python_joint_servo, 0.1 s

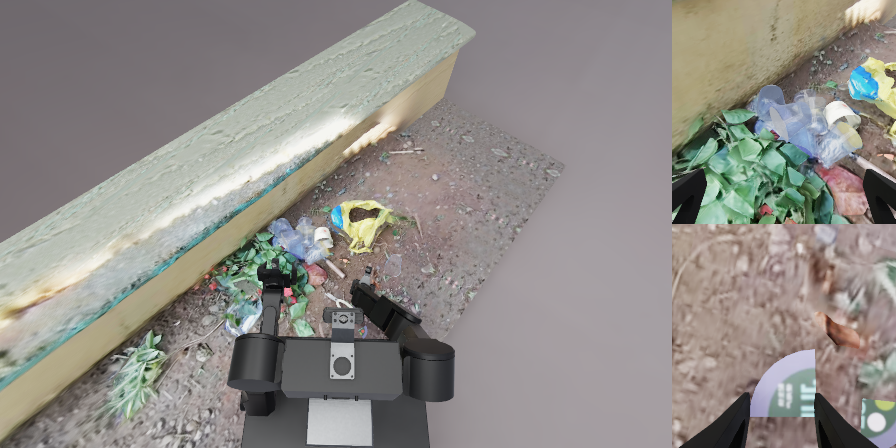R joints -31 2 63 -38 -75 -43 9, 471 -112 45, 48 -14 -86, -30 -95 -2, 40. L joints -5 -6 1 105 4 0 -33, 439 238 325, 92 1 -38, 0 -100 -4, 99. Camera -165 29 1596, 53 0 -85, 3 -100 2
right.servo_j([-0.535, 0.038, 1.093, -0.655, -1.302, -0.751, 0.158])
right.gripper.move(0.040)
left.servo_j([-0.082, -0.104, 0.011, 1.833, 0.067, 0.005, -0.574])
left.gripper.move(0.099)

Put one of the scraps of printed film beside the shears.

right.servo_j([-0.508, 0.108, 1.182, -0.812, -1.249, -0.749, 0.223])
right.gripper.move(0.030)
